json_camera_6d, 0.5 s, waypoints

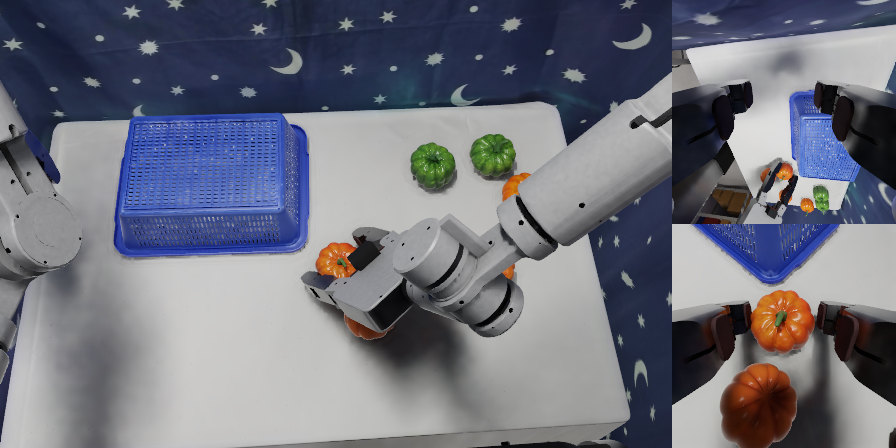R 1 62 1050, -37 -6 93, 76 -60 26, 101. L -446 -24 908, 6 51 86, 7 -86 51, 101. Camera 1018, 0 -40 -92
{"right": {"position": [0.001, 0.062, 1.050], "rotation": [-0.542, -0.799, -0.262, 0.757, -0.599, 0.261], "gripper": 0.101}, "left": {"position": [-0.446, -0.024, 0.908], "rotation": [-0.996, -0.031, 0.083, 0.069, -0.858, 0.509], "gripper": 0.101}}

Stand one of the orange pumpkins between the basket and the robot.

{"right": {"position": [0.000, 0.064, 1.054], "rotation": [-0.543, -0.798, -0.262, 0.756, -0.601, 0.262], "gripper": 0.091}, "left": {"position": [-0.445, -0.023, 0.909], "rotation": [-0.996, -0.020, 0.086, 0.060, -0.862, 0.504], "gripper": 0.101}}
